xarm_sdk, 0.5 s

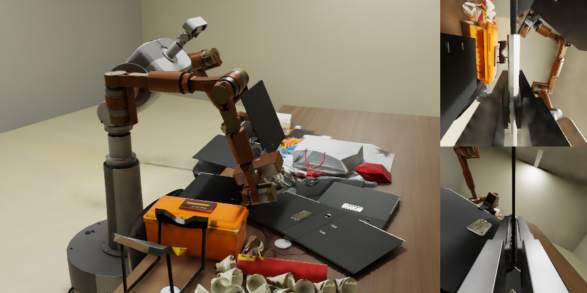R 712 -215 322, -3 99 15, 91 -3 42, 2. L 602 57 248, -3 -100 -1, 13 -1 99, 2. Base. Camera 1020 -1721 902, -28 90 -34, 95 30 0
right.set_servo_cartesian([712.2, -215.5, 322.0, 70.0, -63.3, -160.0])
right.set_gripper_position(18)
left.set_servo_cartesian([601.5, 57.1, 248.3, 90.5, 7.3, -1.6])
left.set_gripper_position(21)
base.move(0.0, 0.0, 0.0)

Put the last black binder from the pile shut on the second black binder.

right.set_servo_cartesian([692.2, -214.7, 321.5, 80.2, -43.9, -168.5])
right.set_gripper_position(0)
left.set_servo_cartesian([600.5, 57.1, 249.1, 90.4, 7.3, -1.9])
left.set_gripper_position(0)
